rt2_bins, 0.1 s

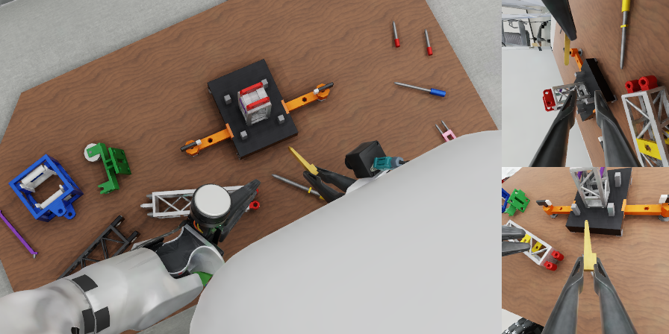R 222 -80 94, 78 33 -53, 20 -93 -30, 9. L 231 3 100, 30 -83 -48, -31 39 -87, 18. Camera 151 45 817, 15 -8 -99, -45 -89 0

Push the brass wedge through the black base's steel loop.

0 127 130 128 130 128 129 255 127 127 128 128 126 126 138
